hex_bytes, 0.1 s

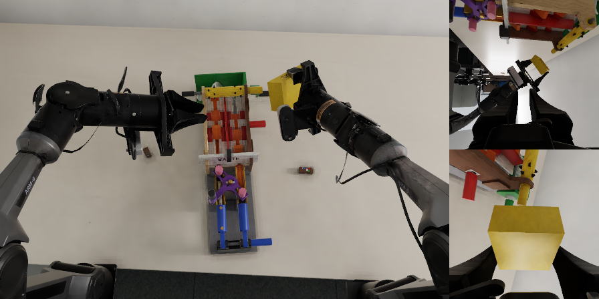R 151 666 419, -32 55 77, -21 -83 51, 72. L -55 568 304, 88 44 18, -20 1 98, 16. Camera 840, -1 93 38, 100 1 0

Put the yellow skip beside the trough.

8958667FD79F89977C637800800800800800800D21
